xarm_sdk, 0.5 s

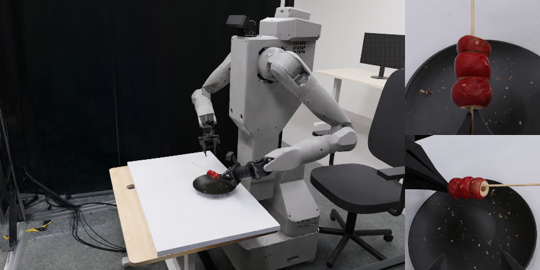R 322 106 136, 25 84 -49, 92 -37 -15, 41. L 323 255 76, 61 -65 -45, -71 -70 5, 1. Camera 872 1497 780, -32 -88 -34, -94 34 0
right.set_servo_cartesian([322.4, 106.1, 135.7, -163.1, -59.4, 53.7])
right.set_gripper_position(384)
left.set_servo_cartesian([322.7, 254.6, 76.0, 174.1, -63.1, -40.3])
left.set_gripper_position(14)

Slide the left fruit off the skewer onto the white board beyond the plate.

right.set_servo_cartesian([353.6, 155.9, 138.0, -135.1, -62.9, 25.5])
right.set_gripper_position(387)
left.set_servo_cartesian([364.8, 297.8, 86.7, 174.1, -73.6, -47.2])
left.set_gripper_position(0)
